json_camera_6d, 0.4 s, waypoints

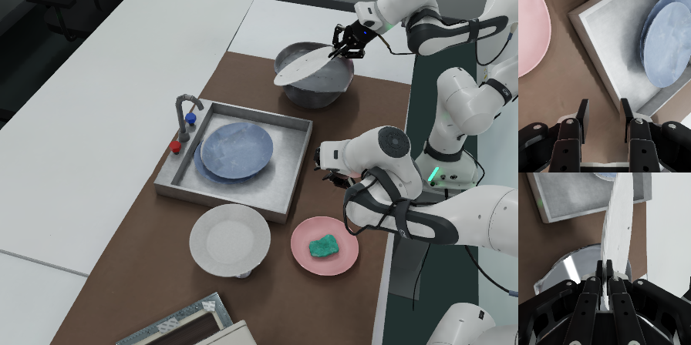R 235 -375 1433, -60 39 70, -70 -67 -24, 6. L 173 -1 1230, -29 17 94, -64 -77 -6, 32. Camera 1192, 0 -63 -77
{"right": {"position": [0.235, -0.375, 1.433], "rotation": [-0.374, 0.635, -0.676, -0.704, -0.669, -0.239], "gripper": 0.006}, "left": {"position": [0.173, -0.001, 1.230], "rotation": [-0.713, 0.617, -0.333, -0.638, -0.768, -0.057], "gripper": 0.032}}

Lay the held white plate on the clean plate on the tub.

{"right": {"position": [0.184, -0.241, 1.339], "rotation": [0.128, 0.628, -0.768, -0.735, -0.460, -0.498], "gripper": 0.000}, "left": {"position": [0.164, -0.066, 1.197], "rotation": [-0.610, 0.754, -0.243, -0.670, -0.655, -0.350], "gripper": 0.032}}
